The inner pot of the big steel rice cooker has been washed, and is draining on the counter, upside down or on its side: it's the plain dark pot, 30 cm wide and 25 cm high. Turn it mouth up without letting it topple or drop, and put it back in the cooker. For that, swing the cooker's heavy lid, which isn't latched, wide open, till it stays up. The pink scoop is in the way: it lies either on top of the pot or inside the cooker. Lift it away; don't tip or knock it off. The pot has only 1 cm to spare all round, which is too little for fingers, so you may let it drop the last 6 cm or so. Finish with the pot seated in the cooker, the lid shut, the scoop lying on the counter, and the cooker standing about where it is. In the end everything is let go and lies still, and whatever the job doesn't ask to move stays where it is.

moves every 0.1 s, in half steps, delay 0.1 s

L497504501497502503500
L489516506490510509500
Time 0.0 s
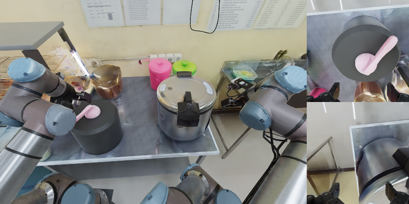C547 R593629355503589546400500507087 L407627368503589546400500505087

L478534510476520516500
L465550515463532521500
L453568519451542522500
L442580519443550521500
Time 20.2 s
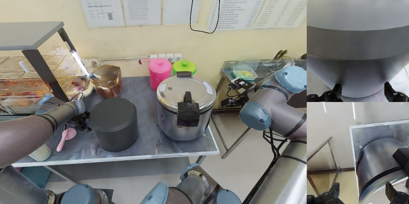C547 R593629355503589546400500507087 L396700381561579496504491400080

L517488501
L500480500
L485472500
L476466500
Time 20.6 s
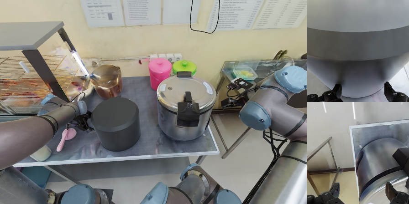C547 R593629355503589546400500507087 L399700381561579496504491400080

L470464500
L468462499
L475470498
L483478499
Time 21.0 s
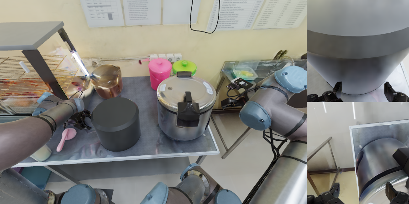C547 R593629355503589546400500507087 L395696381561579496504491400080

L489486500
L494492499
L497496501
hold
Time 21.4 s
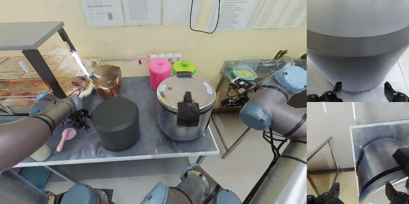C547 R593629355503589546400500507087 L394694381561579496504491400080

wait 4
L500498500502502501500
L498492499508506501500
L492482499518514503500
L487468499528522506500
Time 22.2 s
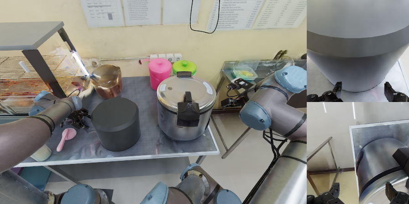C547 R593629355503589546400500507087 L393693381561579496504492400080

L481456498540530508500
L475442498550538511500
L471430496559546515500
L467420495566554520500
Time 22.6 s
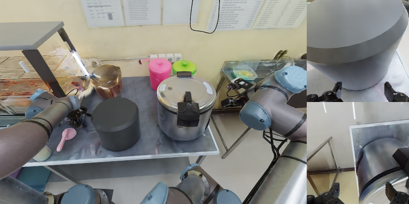C547 R593629355503589546400500507087 L392689381559581501494505400080

L465412491570560524500
L462404488573564527500
L461400485576568531500
L460396481575570534500
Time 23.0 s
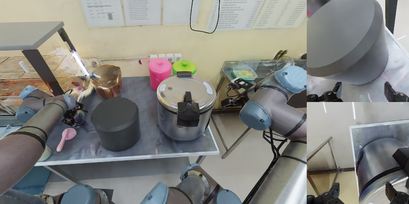C547 R593629355503589546400500507087 L387678380553584512467534412080

L462396477575570539500
L463396475572568540500
L466400472569566543500
L469406471562562542500
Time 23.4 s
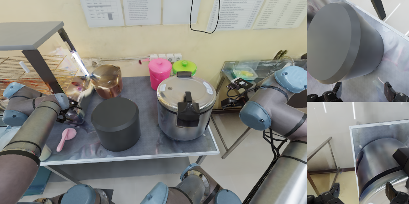C547 R593629355503589546400500507087 L383665378545585525439550439080

L472412473556558542500
L477422473549552538500
L480434476542544533500
L483446478534536528500
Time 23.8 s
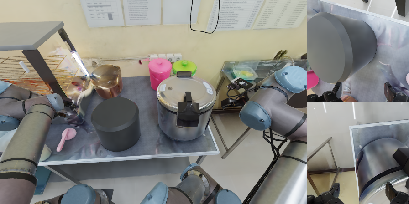C547 R593629355503589546400500507087 L380655375539585535420550466080

L487462484524526521500
L492476488516516513500
L496488494508508508500
L497496497505504504500
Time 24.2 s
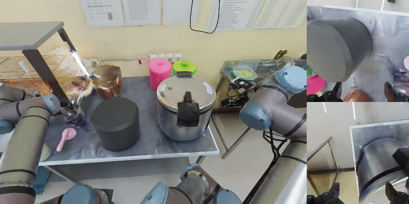C547 R593629355503589546400500507087 L378648373535584541411544485080

hold
hold
hold
hold
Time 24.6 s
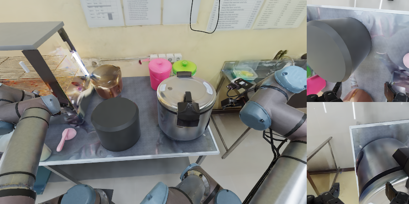C547 R593629355503589546400500507087 L378648373534584542411543487080

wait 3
L505496509500502500500
L516488529508510501500
L534474563519522502500
L560456602533538505500
L590440641547554507500
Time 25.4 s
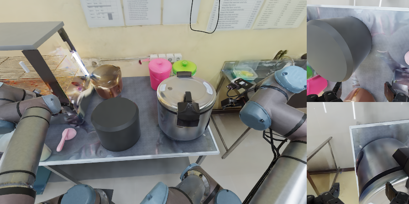C547 R593629355503589546400500507087 L379647375535583544410543492080

L623422670561568509500
L658408690576582511500
L634424649561566509500
L662416650570574509500
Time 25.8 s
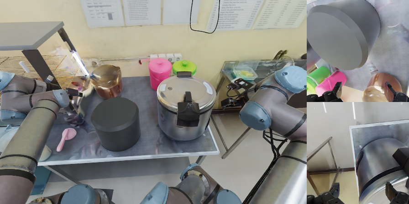C547 R593629355503589546400500507087 L392639394545573551411538525080

L694410647579582510500
L661428613564566508500
L696418611577576507500
L728414598588584508500
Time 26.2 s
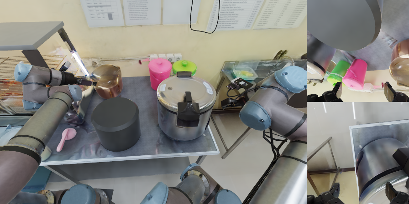C547 R593629355503589546400500507087 L409630410557561555421524556080

L688430574572568505500
L718428561583576505500
L740430540590580504500
L766430519602588500500
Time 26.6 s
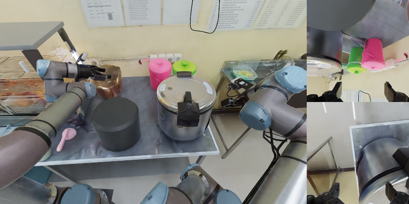C547 R593629355503589546400500507087 L436620422574543551445496584080

L715446506582570501500
L719454483586572498500
L712464463587570496500
L713472446590570493500
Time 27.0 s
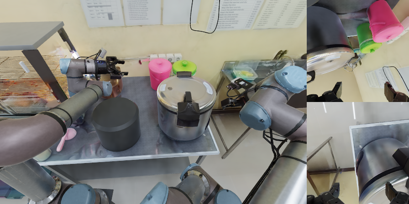C547 R593629355503589546400500507087 L464613423589527537474463589080

L703482433589568490500
L679490429581560489500
L647496433568550490500
L606500446549536493500
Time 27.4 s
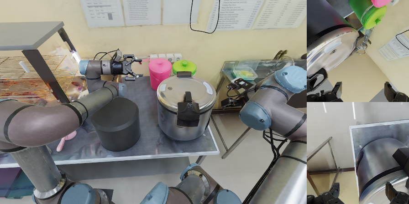C547 R593629355503589546400500507087 L486610418597515521494436577080

L568502464531524494500
L540502478519514497500
L520502489510508498500
L511500494504504500500
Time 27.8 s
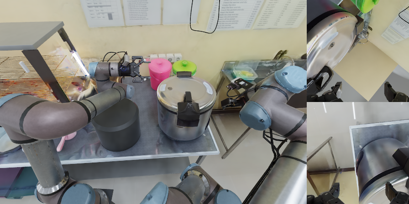C547 R593629355503589546400500507087 L498610411599509508502422563080

L505500498
L504500500
hold
hold
